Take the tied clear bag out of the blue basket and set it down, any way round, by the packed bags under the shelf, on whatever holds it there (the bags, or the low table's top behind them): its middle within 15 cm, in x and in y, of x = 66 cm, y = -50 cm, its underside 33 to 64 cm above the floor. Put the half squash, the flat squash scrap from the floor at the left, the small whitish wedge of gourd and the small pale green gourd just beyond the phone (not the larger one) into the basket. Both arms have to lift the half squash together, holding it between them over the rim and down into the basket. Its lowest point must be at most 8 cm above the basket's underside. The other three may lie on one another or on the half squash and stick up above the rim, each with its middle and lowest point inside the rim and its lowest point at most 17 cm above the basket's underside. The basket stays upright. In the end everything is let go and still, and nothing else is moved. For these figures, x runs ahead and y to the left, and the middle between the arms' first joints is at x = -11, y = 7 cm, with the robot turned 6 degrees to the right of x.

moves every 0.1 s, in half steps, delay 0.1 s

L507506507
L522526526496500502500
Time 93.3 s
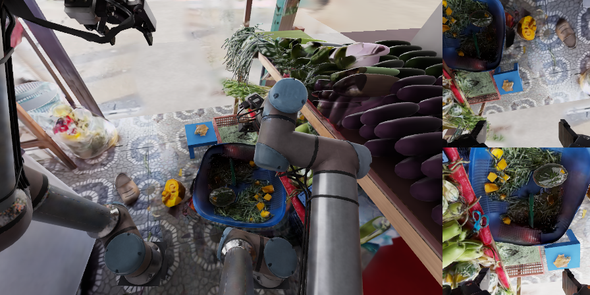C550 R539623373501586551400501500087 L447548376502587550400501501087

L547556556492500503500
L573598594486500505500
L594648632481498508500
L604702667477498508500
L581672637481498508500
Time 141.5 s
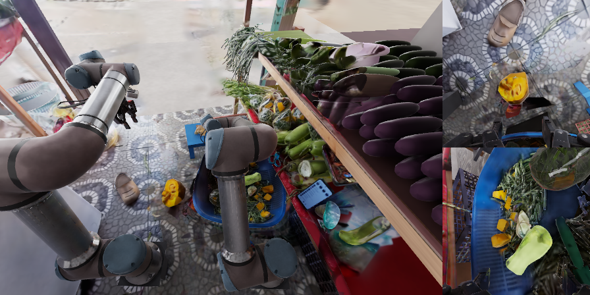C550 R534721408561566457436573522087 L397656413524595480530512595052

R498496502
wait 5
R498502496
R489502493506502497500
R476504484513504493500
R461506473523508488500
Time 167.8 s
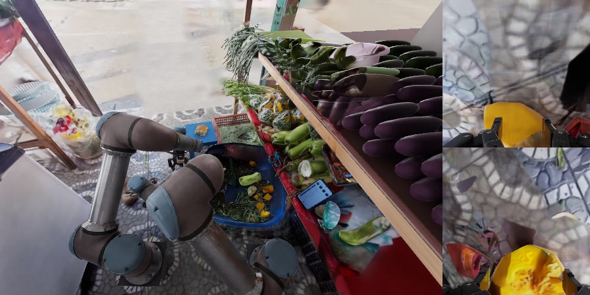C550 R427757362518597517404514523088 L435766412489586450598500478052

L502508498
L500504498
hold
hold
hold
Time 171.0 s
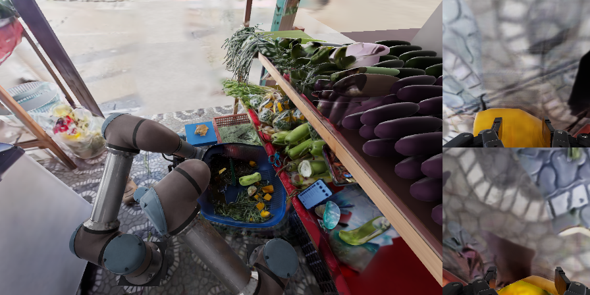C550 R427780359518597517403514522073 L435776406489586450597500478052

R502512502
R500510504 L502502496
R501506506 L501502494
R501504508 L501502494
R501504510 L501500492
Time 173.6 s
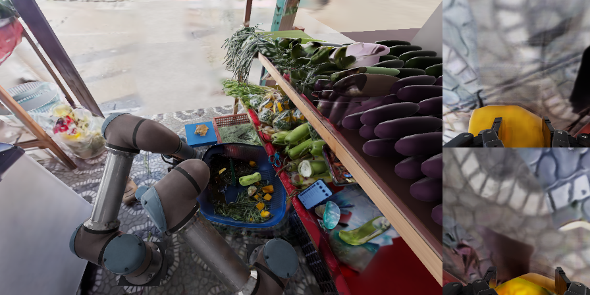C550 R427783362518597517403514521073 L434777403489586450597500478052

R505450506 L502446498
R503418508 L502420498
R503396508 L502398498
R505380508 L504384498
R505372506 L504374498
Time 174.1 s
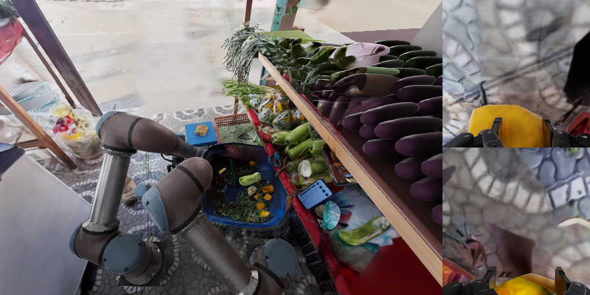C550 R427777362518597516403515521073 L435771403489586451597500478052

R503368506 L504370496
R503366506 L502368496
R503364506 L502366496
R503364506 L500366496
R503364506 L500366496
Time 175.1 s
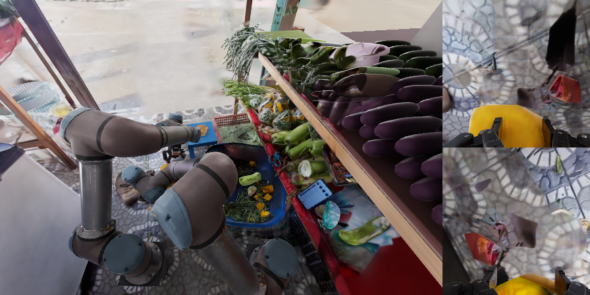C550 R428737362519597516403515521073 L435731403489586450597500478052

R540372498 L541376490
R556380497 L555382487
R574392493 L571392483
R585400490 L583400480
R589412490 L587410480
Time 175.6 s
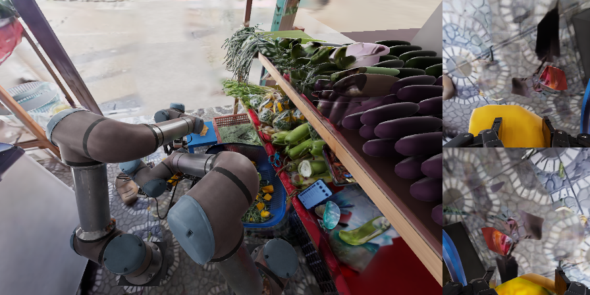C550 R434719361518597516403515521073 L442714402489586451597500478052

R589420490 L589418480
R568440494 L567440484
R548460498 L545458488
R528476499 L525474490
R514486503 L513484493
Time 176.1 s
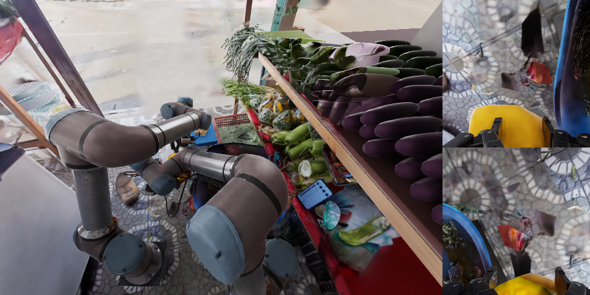C550 R444710360518597516403515521073 L452704400489586451597500478052

R508490503 L505490493
R505492506 L503492494
R505494506 L502494496
R503494506 L502494496
R503494506 L500494496
R514496503 L511496493
R526500502 L523498490
R536502501 L535502489
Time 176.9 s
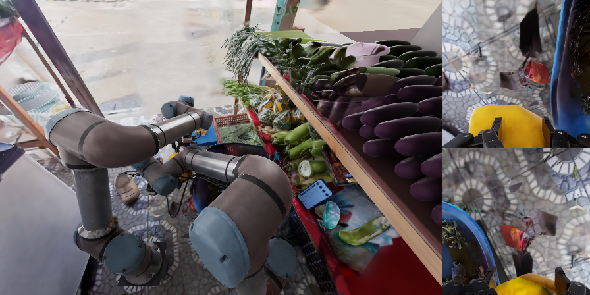C550 R446708359518597516403515521073 L454703400489586451597500478052

R542504500 L541504488
R546504500 L545506488
R548504498 L547508486
R550504497 L549508485
R546502500 L545506486
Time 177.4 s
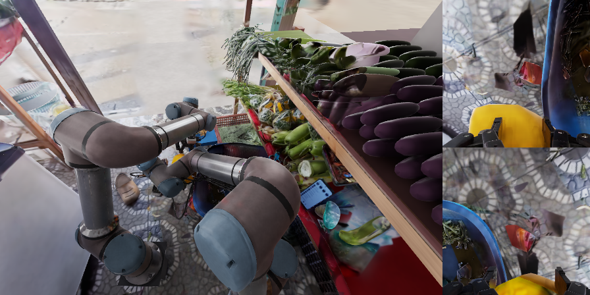C550 R452710358518597516403515521073 L460703399489586451597500478052

R546502500 L545506486
R546502500 L545508486
R546502500 L545508486
R548502500 L547508486
R548504500 L547508486
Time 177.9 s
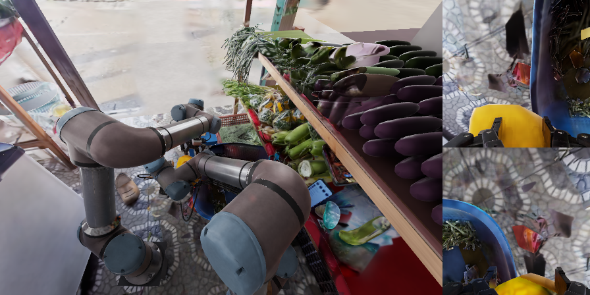C550 R459711357518597516403515521073 L467705397489586451597500478052

R548504500 L549508485
R548504500 L549508485
R544502500 L545506486
R544502500 L545506486
R544502500 L545506486
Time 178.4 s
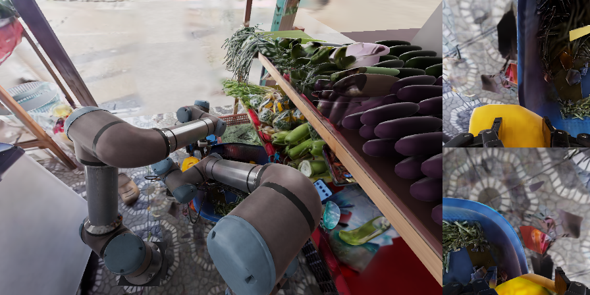C550 R466712356518597516403515521073 L473706396489586451597500478052

R546502500 L545508486
R548502500 L547508486
R548502500 L549508485
R548502500 L549508485
R548504500 L549508485
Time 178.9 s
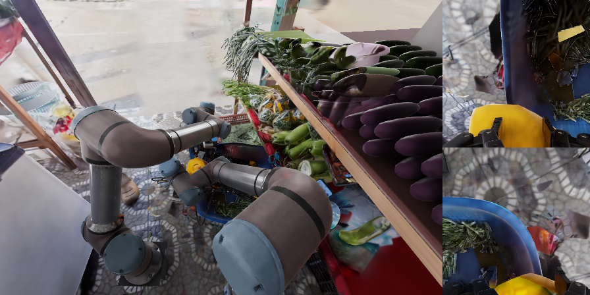C550 R473713355518597516403515521073 L480707395489586451597500478052

R544502500 L545506486
R544502500 L545506486
R544502500 L545506486
R546502500 L547508486
R548504500 L547508486
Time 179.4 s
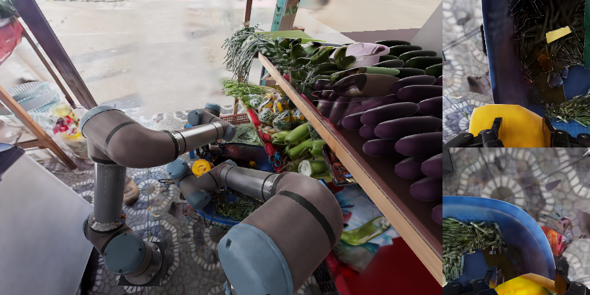C550 R480715353518597516403515521073 L488708394489586451597500478052

R548504500 L549508485
R548504500 L549508485
R548504500 L549508485
R544502500 L545506486
R544502500 L545506486
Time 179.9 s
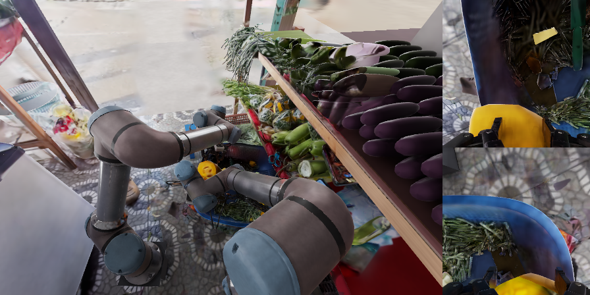C550 R487716352518597516403515521073 L495710393489586451597500478052

R544502500 L545506486
R546502500 L547508486
R548502500 L547508486
R548502500 L549508485
R548504500 L549508485
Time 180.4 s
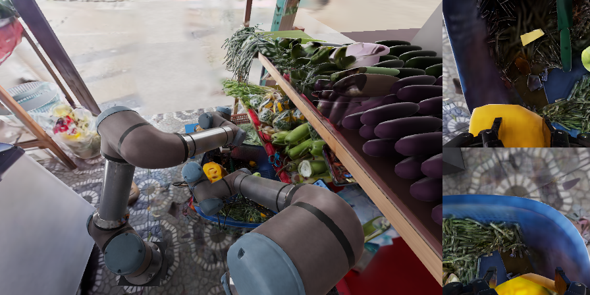C550 R494717351518597516403515521073 L501711392489586451598500478052

R548504500 L549508485
R544502500 L545506486
R538512501 L539514486
R532520503 L533524487
R528528503 L529532487
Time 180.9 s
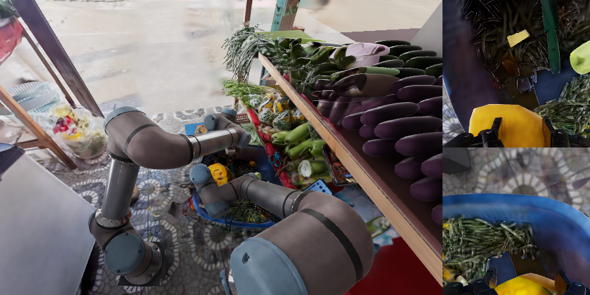C550 R501719350518597516403515521073 L508713391489586451598500478052

R524534504 L525538490
R524536504 L525540488
R522538504 L523542488
R522538504 L523544488
R522540504 L523544488
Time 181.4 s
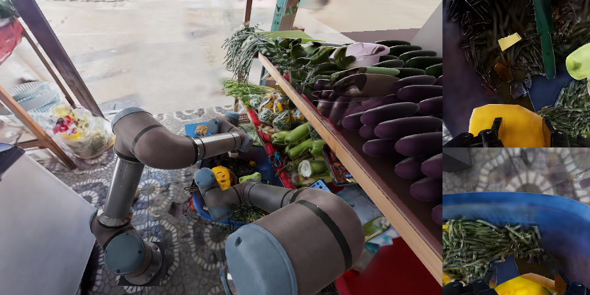C550 R505725349518597516403515521073 L512718390489587451598500478052

R518532504 L519536488
R518532504 L519536488
R518532504 L519536488
R520534504 L521540488
R520536504 L521542488
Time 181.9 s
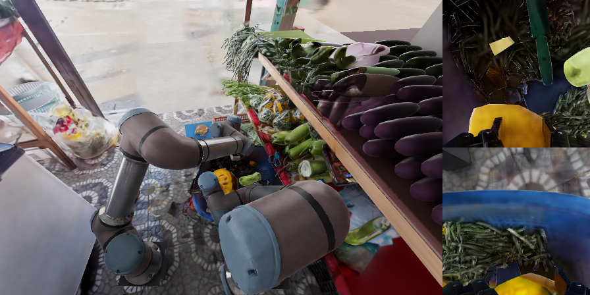C550 R507730349518597516403515521073 L515724390489587451598500478052

R522538504 L523544488
R522538504 L523544488
R522540504 L523544488
R522540504 L523544488
R518530504 L519536490
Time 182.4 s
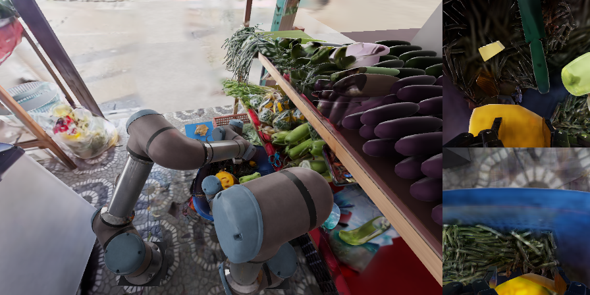C550 R510736348518597516403515521073 L518730389489587451598500478052

R512520505 L513524491
R509510507 L509514491
R505502508 L505506491
R503498508 L503502492
R500496502 L502502498
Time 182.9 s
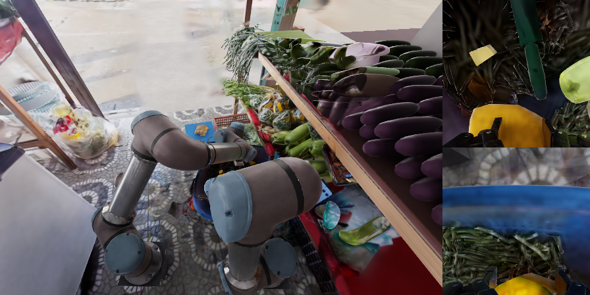C550 R513741348518597516403515521073 L520734389489586451598500478052

R500496496 L502500504
R499484486 L501488514
R498472476 L502474524
R499440470 L501442530
R499414468 L501412532
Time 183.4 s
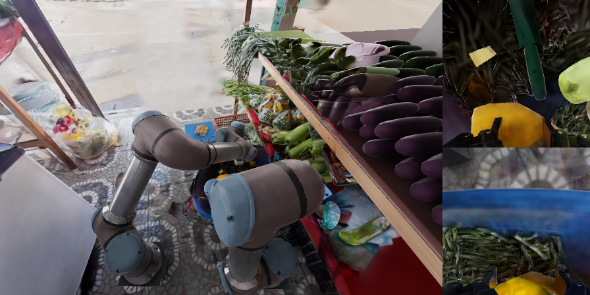C550 R513739347518597517403514522073 L520733390489586450597500478052

R499382470 L501380528
R500358474 L502350526
R498350480 L502344520
R500350482 L501344516
R501386486 L501382512
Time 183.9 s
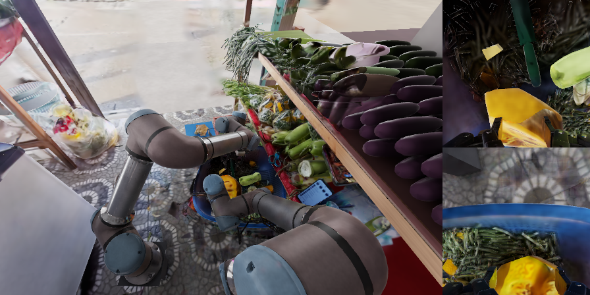C550 R512722343518597517403514522073 L521717393489586450597500478052

R501424490 L499418508
R501456492 L499452506
R500478496 L498472504
R500490496 L500484502
R500496498 L500490502
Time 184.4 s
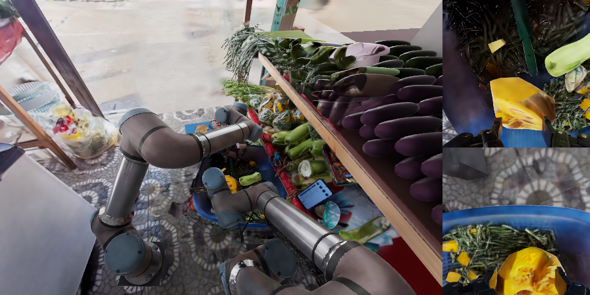C550 R512710342518597517403514522073 L521706394489586450597500478052

L500492502
L500496502
hold
hold
hold
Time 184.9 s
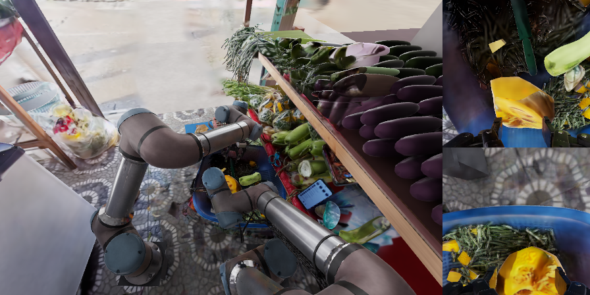C550 R512710342518597517403514522073 L521704395489586450598500478052

hold
hold
hold
hold
hold
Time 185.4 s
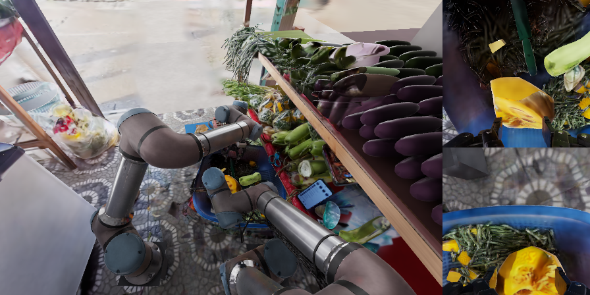C550 R512710342518597517403514522073 L521704395489586450598500478052

hold
hold
hold
hold
hold
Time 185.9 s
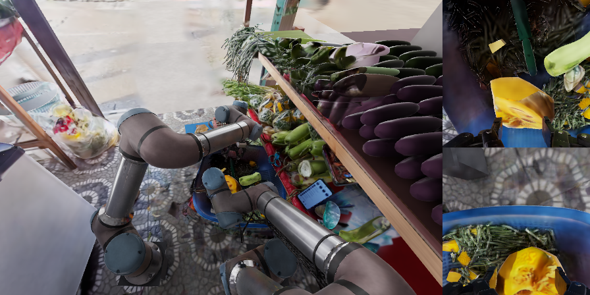C550 R512710342518597517403514522073 L521704395489586450598500478052

done
